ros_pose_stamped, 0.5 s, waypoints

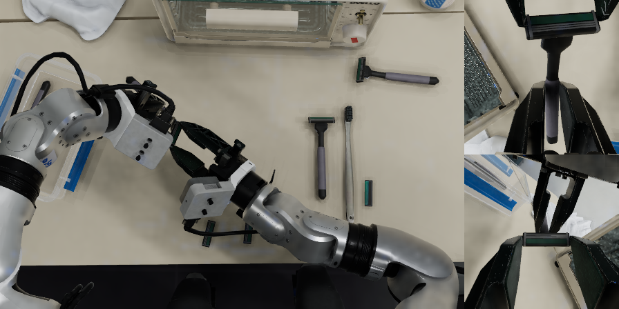R 299 88 98, 64 77 -9, 59 -41 69, 38. L 348 124 82, 25 -46 -85, -64 58 -51, 11. Camera 150 -6 842, 17 4 -99, -2 -100 -4
right_pose: {position: {x: 0.2994, y: 0.0883, z: 0.0983}, orientation: {x: -0.502, y: -0.542, z: -0.673, w: 0.036}}
right_gripper: {position: 0.0378}
left_pose: {position: {x: 0.3476, y: 0.1241, z: 0.0821}, orientation: {x: -0.370, y: 0.888, z: -0.273, w: 0.030}}
left_gripper: {position: 0.0107}

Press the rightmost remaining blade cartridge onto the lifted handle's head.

right_pose: {position: {x: 0.3003, y: 0.0881, z: 0.0977}, orientation: {x: -0.506, y: -0.543, z: -0.670, w: 0.024}}
right_gripper: {position: 0.0509}
left_pose: {position: {x: 0.3470, y: 0.1234, z: 0.0823}, orientation: {x: -0.367, y: 0.887, z: -0.277, w: 0.026}}
left_gripper: {position: 0.0000}
